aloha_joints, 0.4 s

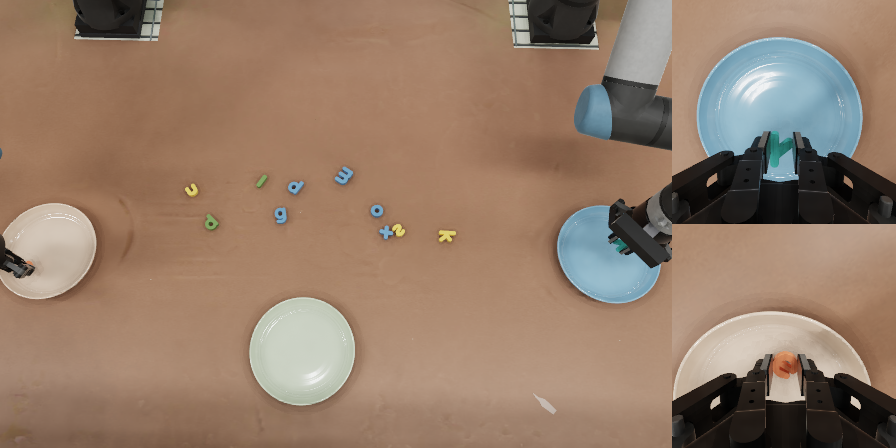R joints -198 -56 99 -133 -90 12, 637 -592 41, 0 0 -100, -50 -87 0, 22. L joints -190 -69 109 -130 -90 39, 570 561 88, 0 0 -100, -76 -65 -1, 20. Camera 876 51 1055, -32 -3 -95, -3 100 -2
[-3.316, -1.199, 1.899, -2.273, -1.568, 0.687, 0.23, -3.458, -0.983, 1.723, -2.313, -1.571, 0.203, 0.26]

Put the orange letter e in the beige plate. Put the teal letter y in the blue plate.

[-3.236, -1.125, 1.934, -2.378, -1.567, 0.766, 0.00, -3.459, -0.974, 1.729, -2.321, -1.573, 0.202, 0.43]
